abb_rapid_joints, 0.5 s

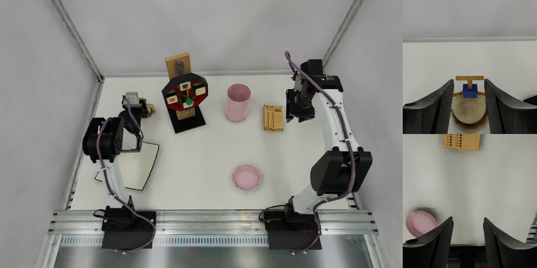R joints -3 93 92 -69 -1 -1, 330 -316 215, 35 -2 -94, -3 -100 1, 37. L joints 1 121 44 79 1 1, 506 309 107, 100 0 2, 0 -100 0, 40. Camera -160 2 970, 49 3 -87, 0 -100 -3
T_ROB_R: MoveAbsJ [-2.8,93.1,92.4,-69.5,-0.9,-1.0], vmax, fine, tool0;
T_ROB_R: g_MoveTo 37.0;
T_ROB_L: MoveAbsJ [0.5,121.0,44.1,78.7,0.6,1.2], vmax, fine, tool0;
T_ROB_L: g_MoveTo 39.8;

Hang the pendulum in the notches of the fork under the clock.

T_ROB_R: g_MoveTo 37.5;
T_ROB_L: MoveAbsJ [0.2,122.5,44.1,77.8,0.2,1.2], vmax, fine, tool0;
T_ROB_L: g_MoveTo 40.1;
